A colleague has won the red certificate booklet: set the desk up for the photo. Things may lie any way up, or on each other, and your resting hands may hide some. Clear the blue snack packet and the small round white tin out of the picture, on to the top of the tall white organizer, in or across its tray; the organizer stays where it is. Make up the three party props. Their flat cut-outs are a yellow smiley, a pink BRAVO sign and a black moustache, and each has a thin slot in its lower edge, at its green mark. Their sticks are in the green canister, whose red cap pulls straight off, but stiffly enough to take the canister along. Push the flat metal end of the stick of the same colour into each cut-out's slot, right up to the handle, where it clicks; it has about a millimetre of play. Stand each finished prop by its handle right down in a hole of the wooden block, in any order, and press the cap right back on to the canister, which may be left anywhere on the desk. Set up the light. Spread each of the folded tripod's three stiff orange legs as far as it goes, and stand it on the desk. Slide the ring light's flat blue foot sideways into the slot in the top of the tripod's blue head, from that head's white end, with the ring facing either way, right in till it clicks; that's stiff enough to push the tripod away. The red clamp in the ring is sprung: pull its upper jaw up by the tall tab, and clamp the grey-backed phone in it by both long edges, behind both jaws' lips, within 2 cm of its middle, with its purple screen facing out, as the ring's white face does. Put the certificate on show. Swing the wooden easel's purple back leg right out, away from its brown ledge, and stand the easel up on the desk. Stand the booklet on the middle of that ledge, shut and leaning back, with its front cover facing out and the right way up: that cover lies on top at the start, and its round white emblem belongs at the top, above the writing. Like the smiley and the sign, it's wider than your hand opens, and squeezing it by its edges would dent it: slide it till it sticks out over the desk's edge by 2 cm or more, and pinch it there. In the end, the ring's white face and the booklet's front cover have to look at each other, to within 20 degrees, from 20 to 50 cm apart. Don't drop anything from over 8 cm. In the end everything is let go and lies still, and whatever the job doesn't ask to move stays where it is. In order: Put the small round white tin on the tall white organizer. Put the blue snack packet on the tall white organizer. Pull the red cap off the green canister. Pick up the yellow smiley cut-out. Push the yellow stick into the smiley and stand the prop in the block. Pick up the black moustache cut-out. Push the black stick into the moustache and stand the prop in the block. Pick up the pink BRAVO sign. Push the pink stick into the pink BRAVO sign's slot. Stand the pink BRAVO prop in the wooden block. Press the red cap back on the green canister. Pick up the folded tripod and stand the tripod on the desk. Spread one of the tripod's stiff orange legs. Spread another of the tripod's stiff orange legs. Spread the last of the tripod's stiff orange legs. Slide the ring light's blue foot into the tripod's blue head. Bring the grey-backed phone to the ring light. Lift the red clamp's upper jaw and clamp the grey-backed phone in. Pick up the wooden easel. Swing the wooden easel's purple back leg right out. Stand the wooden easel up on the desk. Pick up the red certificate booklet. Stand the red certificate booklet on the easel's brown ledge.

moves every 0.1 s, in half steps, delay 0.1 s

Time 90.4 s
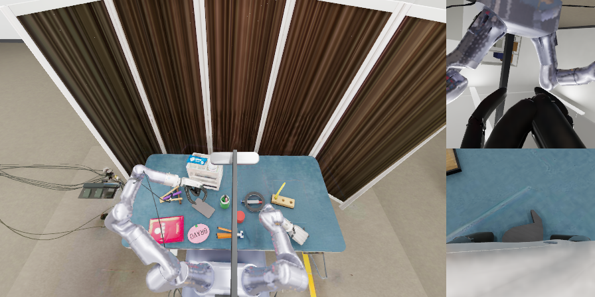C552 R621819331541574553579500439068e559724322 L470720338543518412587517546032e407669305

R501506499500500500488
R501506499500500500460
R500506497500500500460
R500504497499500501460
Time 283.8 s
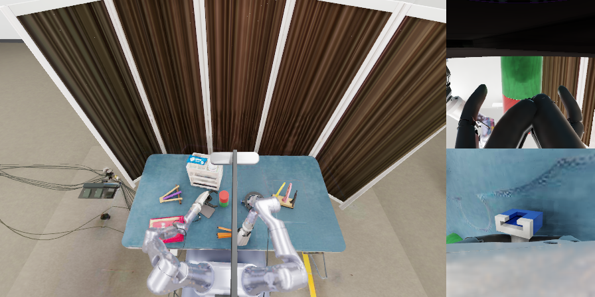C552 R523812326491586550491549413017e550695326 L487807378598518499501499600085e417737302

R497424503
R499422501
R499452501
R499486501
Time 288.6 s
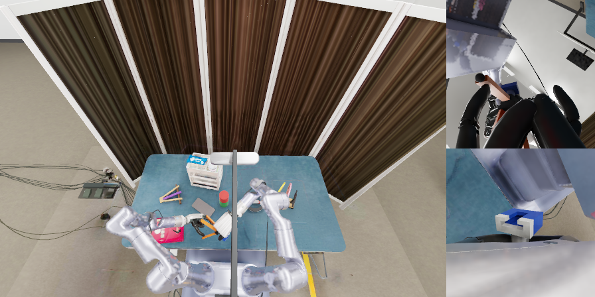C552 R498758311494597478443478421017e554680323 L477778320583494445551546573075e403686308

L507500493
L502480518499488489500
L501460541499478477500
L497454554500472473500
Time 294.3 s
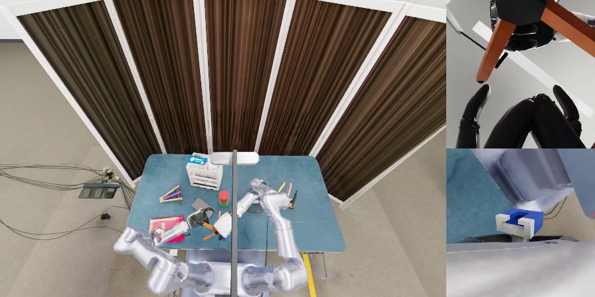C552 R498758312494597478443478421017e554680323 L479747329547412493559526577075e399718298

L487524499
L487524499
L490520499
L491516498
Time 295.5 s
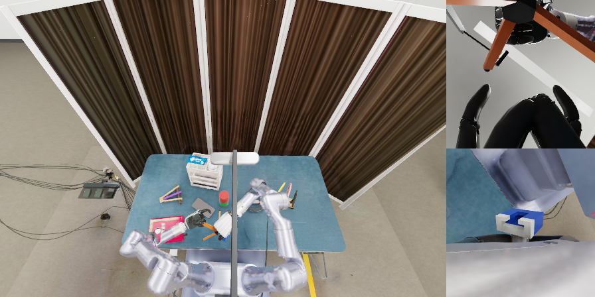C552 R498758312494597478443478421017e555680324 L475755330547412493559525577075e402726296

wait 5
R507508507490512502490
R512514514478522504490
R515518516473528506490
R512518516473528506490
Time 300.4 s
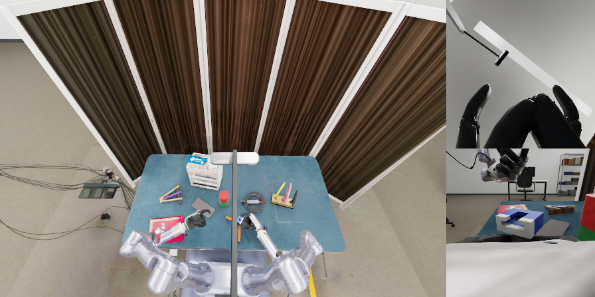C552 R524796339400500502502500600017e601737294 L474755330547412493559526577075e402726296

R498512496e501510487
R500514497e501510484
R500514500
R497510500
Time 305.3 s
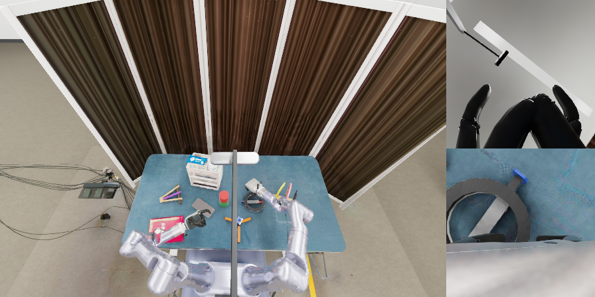C552 R546805391483597484439503579036e586706321 L474755330547412493559526577075e402726296

hold
hold
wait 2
R497518497
R496532496
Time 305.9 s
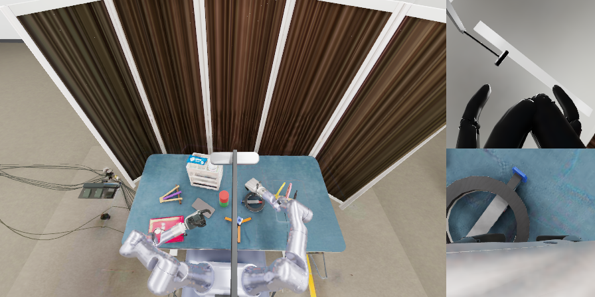C552 R546806391485598484438503578036e585706321 L474755330547412493559526577075e402726296

R495536493
R497526497
R497522497
R499518499
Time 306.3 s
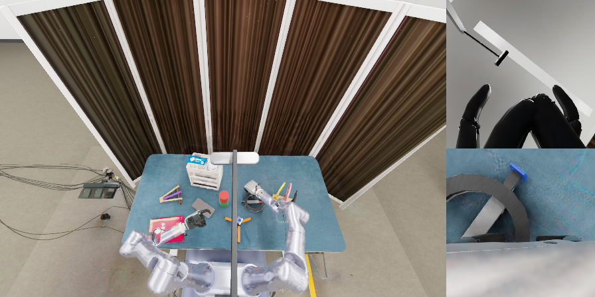C552 R545812391485598484438503578036e584712321 L474755330547412493559526577075e402726296

R500516497
R501514499
R499510499
R499506499500500500495
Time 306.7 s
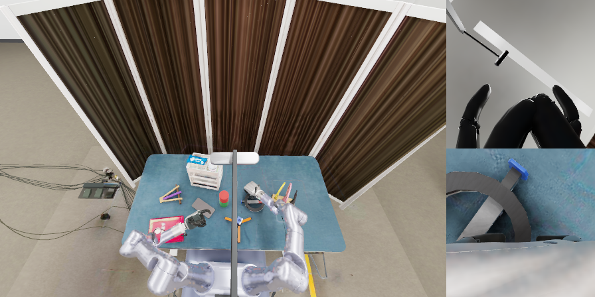C552 R545815391485598484438503578036e583715321 L474755330547412493559526577075e402726296

R500506500500500503495
R501508501501500501491
R501510499501498499493
R499506499499500501471
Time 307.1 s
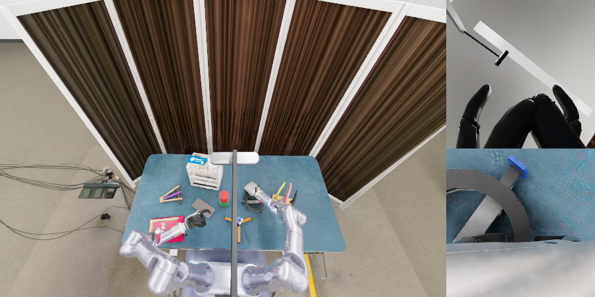C552 R545816391485598484438503578031e582717320 L474755330547412493559526577075e402726296

R500502500500500500474
R500500500500500500490
R499500499499500501490
R500500497500500500490
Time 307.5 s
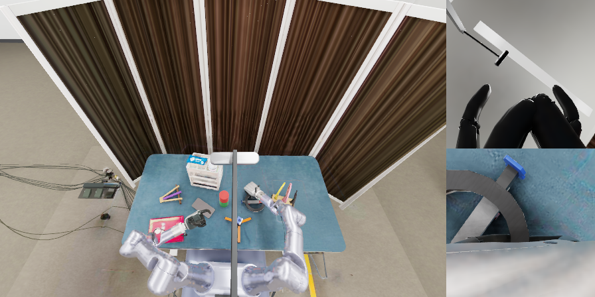C552 R545817391484597484438503578015e582717320 L474755330547412493559526577075e402726296

hold
hold
hold
hold
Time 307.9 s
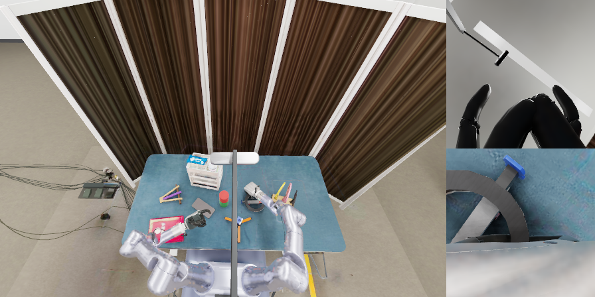C552 R545817390484597484438503578015e582716320 L474755330547412493559526577075e402726296

R500488500
R500474500
R500452506
R499436504
R499426507
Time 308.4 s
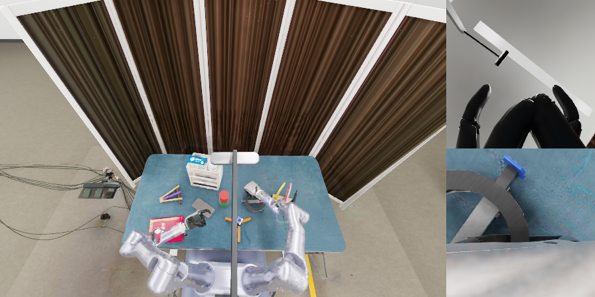C552 R545811390485597483438504578015e585711321 L474755330547412493559526577075e402726296

R500424506
R499454504e518464495
R499484504e512494495
hold
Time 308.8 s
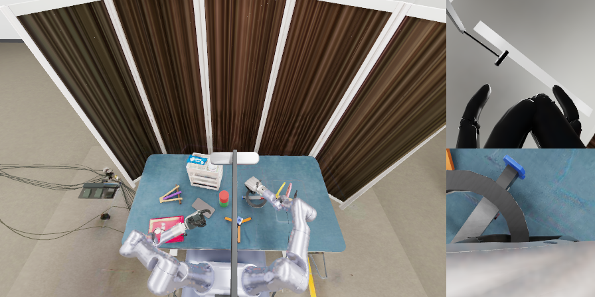C552 R545799391484598484438503578015e588700321 L474755330547412493559526577074e402726296

hold
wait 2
R489472498493500499490 L514510505506498508500
R476444494487502499490 L526522510512496514500
R467428500489502498490 L530524514514496515500
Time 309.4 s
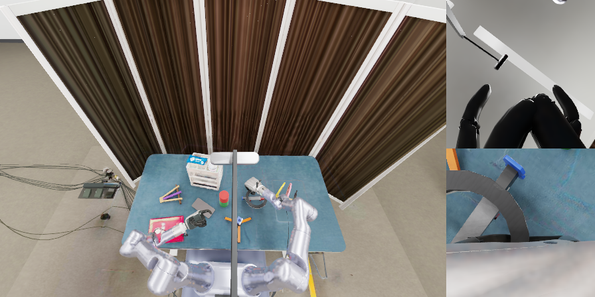C552 R544796389485597480438507579015e588697321 L476757330551414490557525578074e402726296

R477452498490502499490 L522516509509496511500
R479452497 L525516509509496511500
R477444493497500500490 L529522513512496514500
R470430497497502503490 L532524515514496515500
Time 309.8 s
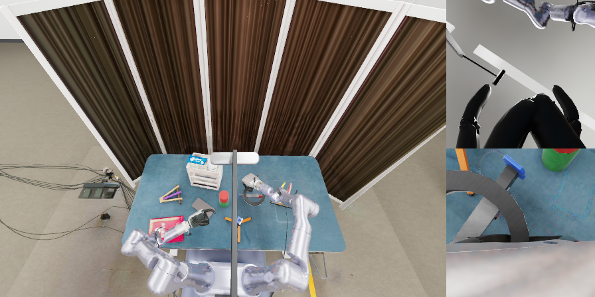C552 R539785388485595474439511579015e584686320 L481762332560421485552524582074e403726297

R482452500 L525516509509498511500
R482454500507498501490 L525514509508498510495
R476444497516498501490 L529520510512498514495
R470428503521498500490 L533522511514498515500
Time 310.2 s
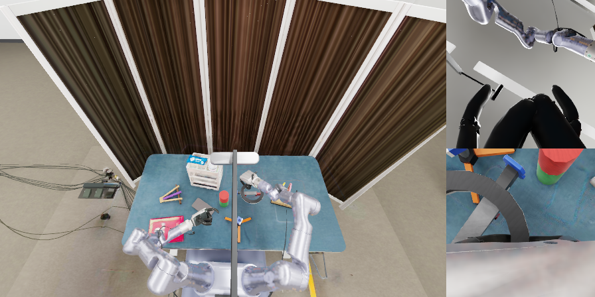C552 R534774387484596476439509579015e581676319 L487766334567429479548521585072e404726298

R479448505514500502490 L525514509509500511500
R492478503e500490494 L530520511512500514500
L543534515520498523500
L549536517523500526500
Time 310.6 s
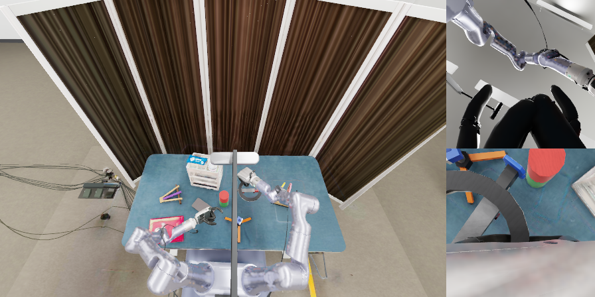C552 R531766388484597484438502579015e577669317 L493772336576441473545517587071e406727300

L548532516520502526500
L545532516520502526500
L542530513520502526500
L536530514520504526500
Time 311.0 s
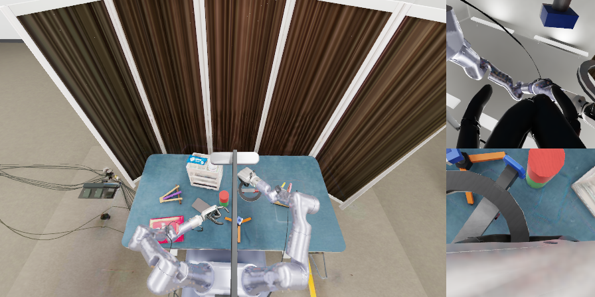C552 R531766388483597484439502579015e577669317 L502779339585463463543511590071e408727302

L535528512521504524500
L530526514523506526500
L528522511517506523500
L517512508511504515500
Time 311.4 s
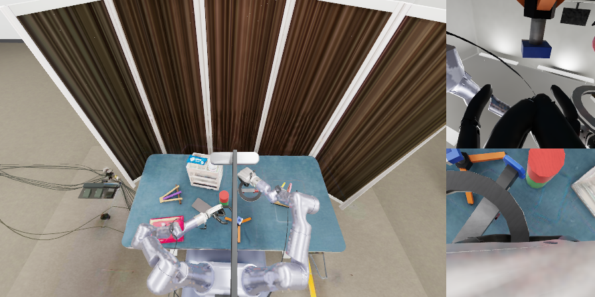C552 R531766388483597484439502579015e577669317 L508786342589487456545505589071e409727304

L513510506509504514500
L513512506512504516500
L512510508512504514500e500506494
L509506505506502508500
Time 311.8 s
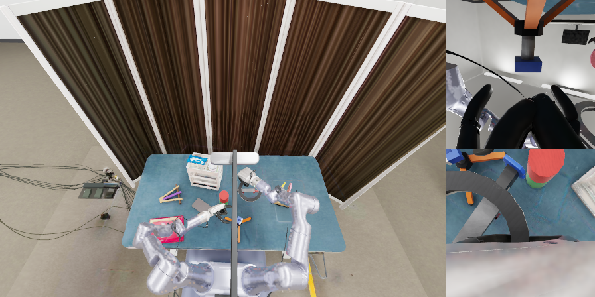C552 R531766388483597484439502579013e577669317 L511789343588502453547502588071e410727305

R500500500500500500493 L506508503506502508500
L507508504508504510500
L507508507508504512500
L509508505509504514500
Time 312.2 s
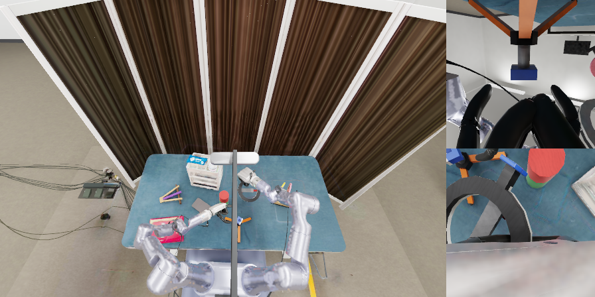C552 R531766388483597484439502579006e577669317 L512791345586512451549500587071e410728304

L507502501505502507500
hold
hold
hold
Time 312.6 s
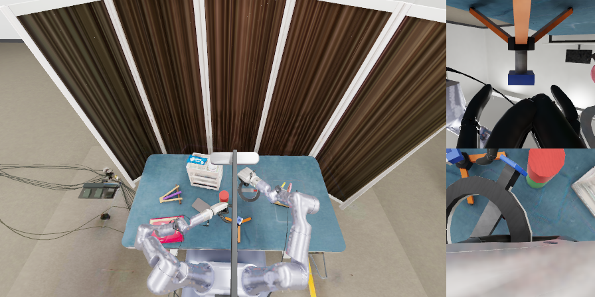C552 R531766388483597484439502579006e577670317 L513792345585518450550500586070e410728303

hold
R510528504
R520558507
R519556503
R516552506
R518558510
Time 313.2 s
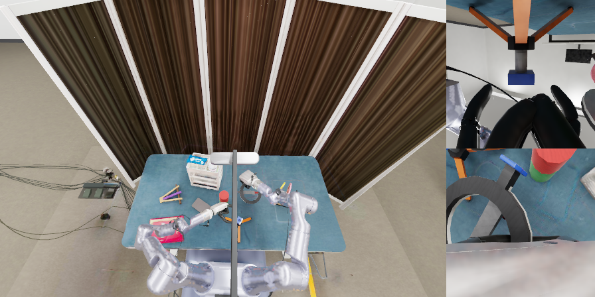C552 R534775389483597484439502579006e579677320 L513792345585518450550500586070e410728303

R519556503
R516554503
R519558509
R519554503
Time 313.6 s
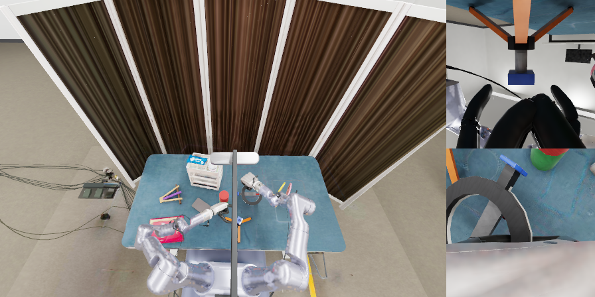C552 R538787391483597485439502579006e581687322 L513792345585518450550500586070e410728303

R517554505e521558497
R519560509e522570496
R518556500
R513550501
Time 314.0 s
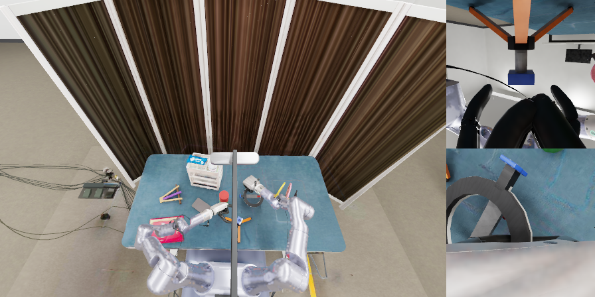C552 R542798392483597484439502579006e585700322 L513792345585518450550500586070e410728303

R510548507
R507542501
R501528499
R500522500
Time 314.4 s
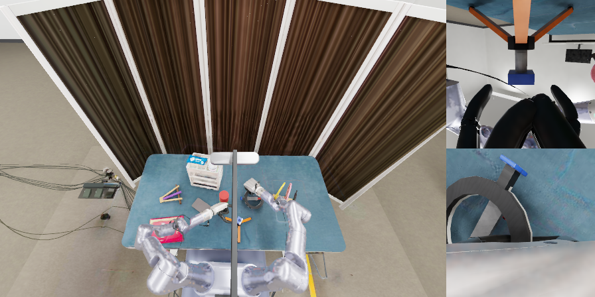C552 R544807392483597484439502579006e584708321 L513792345585518450550500586070e410728303

R500524500
R499526499
R500526497
R501532490
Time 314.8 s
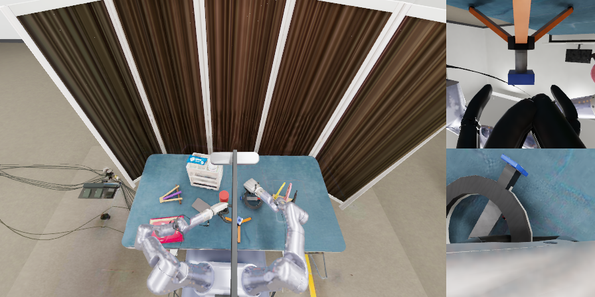C552 R544810394483598486439501579006e583713321 L513792345585518450550500586070e410728303

R502536489
R503540484
R505540480494500497499e501528490
R504538477493500496499
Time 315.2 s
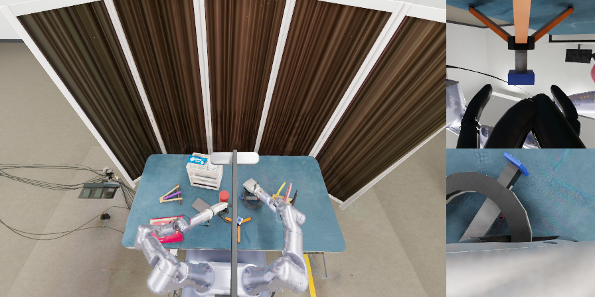C552 R543813396482598488438498579006e581717320 L513792345585518450550500586070e410728303

R506534476491500498540
R506528476491500498540
R505516486496500496522
R500500503500500500506
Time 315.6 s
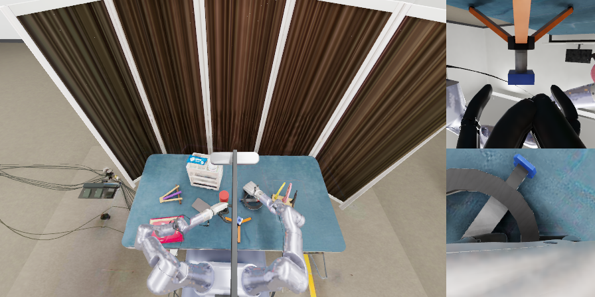C552 R544818392484597484438502579034e582720319 L513792345585518450550500586070e410728303

hold
hold
hold
R499490499
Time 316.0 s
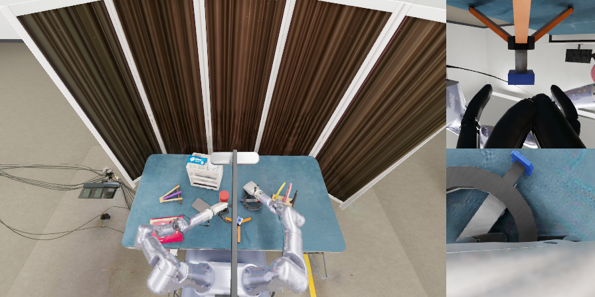C552 R544818392483597484438502579035e582719320 L513792345585518450550500586070e410728303

R499478499
R500482503
R501494501
hold
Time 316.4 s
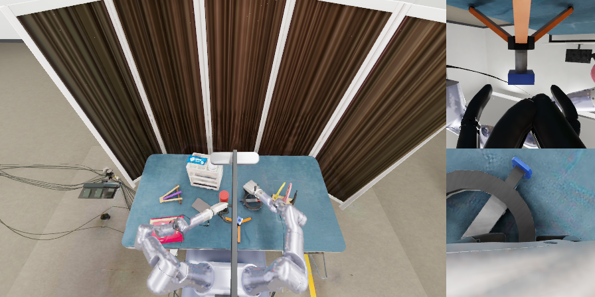C552 R544815392484597485438502579035e583717320 L513792345585518450550500586070e410728303

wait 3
R497500500509500487500
R496502502519498476500
R489502498517502478500
R487502499519502479500
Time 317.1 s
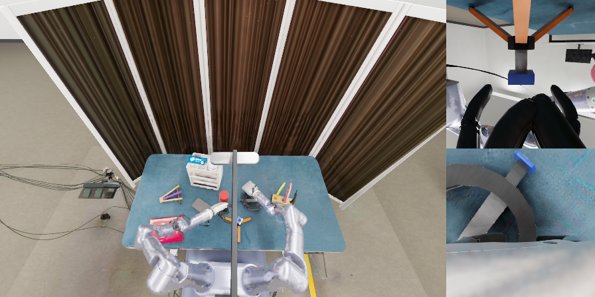C552 R544815393498600494436503577035e583717320 L513792345585518450550500586070e410728303

R489500501511502491462
R496500499501502499462
R501498501500500500488
R499498501500500500487
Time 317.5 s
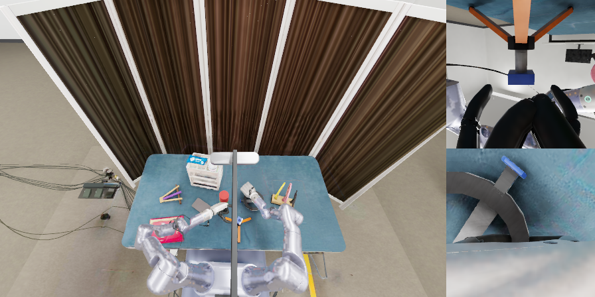C552 R543816392505600500437503578017e579717321 L513792345585518450550500586070e410728303

R499500501500500500487
hold
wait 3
R501490501500502500490
R503480503500506500490
